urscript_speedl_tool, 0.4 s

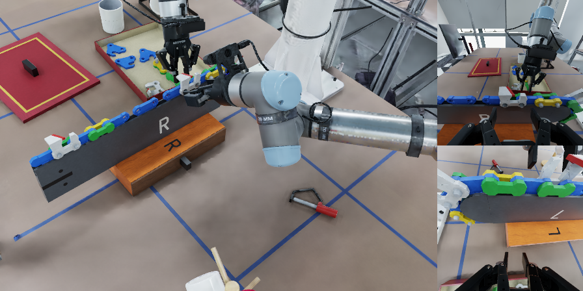R -55 798 959, 15 88 -46, -83 -14 -54, 33. L -6 700 802, -54 57 62, 75 0 66, 72. Camera 904, 5 75 66, 100 -7 0

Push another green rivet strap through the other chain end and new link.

speedl(in_tool([-0.141, -0.069, -0.033, -0.16, -0.56, -0.40]), a=5) # right
rq_move(161) # right
speedl(in_tool([0.000, 0.000, 0.000, 0.00, 0.00, 0.00]), a=5) # left
rq_move(46) # left
